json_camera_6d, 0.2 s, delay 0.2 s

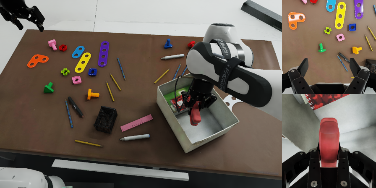R 213 72 757, -10 81 58, 99 7 7, 31. L -440 -260 754, 3 48 88, 99 12 -10, 87. Camera 847, -2 -51 -86
{"right": {"position": [0.213, 0.072, 0.757], "rotation": [-0.016, -0.585, 0.811, 0.995, 0.073, 0.072], "gripper": 0.031}, "left": {"position": [-0.440, -0.260, 0.754], "rotation": [0.155, -0.869, 0.470, 0.987, 0.120, -0.103], "gripper": 0.087}}

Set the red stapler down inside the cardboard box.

{"right": {"position": [0.227, 0.123, 0.789], "rotation": [-0.281, -0.574, 0.769, 0.959, -0.149, 0.239], "gripper": 0.000}, "left": {"position": [-0.440, -0.260, 0.754], "rotation": [0.154, -0.869, 0.470, 0.987, 0.120, -0.103], "gripper": 0.087}}
